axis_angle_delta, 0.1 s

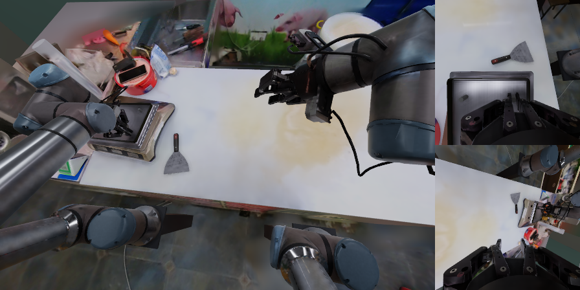R 394 -82 388, 30 57 -76, -7 81 58, 50. L 355 455 162, -1 -15 -99, -100 10 0, 13. Camera 78 -10 752, 39 11 -91, 12 -99 -7

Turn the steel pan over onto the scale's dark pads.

right position: 0.2 10.8 -0.9; rotation: 0.94 0.28 0.17 12.0; gripper: 5.0
left position: 0.1 0.7 4.4; rotation: -0.99 0.13 0.00 9.7; gripper: 0.0
